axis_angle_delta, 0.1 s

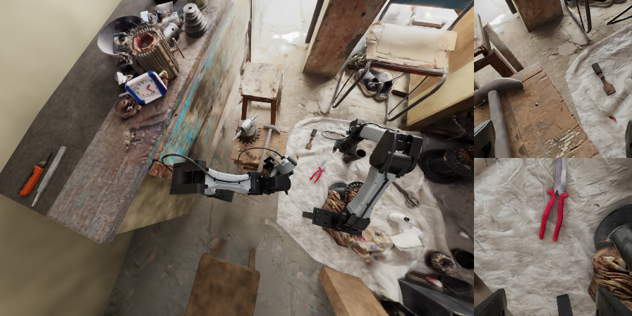R 407 -357 -116, -9 -5 -99, -25 -97 7, 56. L 213 0 138, 88 -31 -36, -41 -87 -27, 79. Camera -15 85 804, 26 18 -95, 24 -96 -12

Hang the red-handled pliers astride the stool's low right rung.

right position: 1.6 -0.6 -7.7; rotation: -0.39 -0.65 -0.65 5.6; gripper: 5.5
left position: 0.4 0.1 1.2; rotation: -0.68 -0.49 0.54 4.7; gripper: 7.8
